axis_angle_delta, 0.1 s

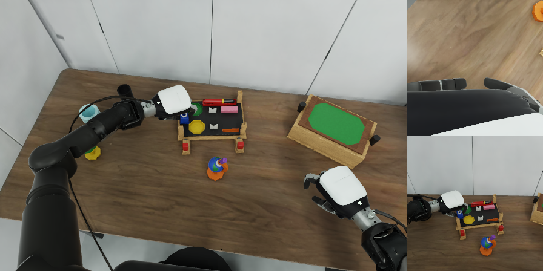R 307 -277 96, 3 36 -93, 74 62 26, 26, tips -55 131 169, -52 174 165, -39 119 98, -57 126 97, -77 128 95. L 545 123 39, 5 -17 -98, 33 -93 17, 27, tips 56 130 170, 52 178 163, 41 124 102, 57 127 101, 77 129 98. Camera 37 -9 846, 48 6 -88, 13 -99 0

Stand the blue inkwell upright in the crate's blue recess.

right position: 0.0 0.0 0.0; gripper: 3.1; thumb: 0.0 0.0 0.0; index: 0.0 0.0 0.0
left position: 0.1 0.0 0.2; rotation: -0.24 -0.94 0.25 0.8; gripper: 0.0; thumb: 0.0 0.0 0.0
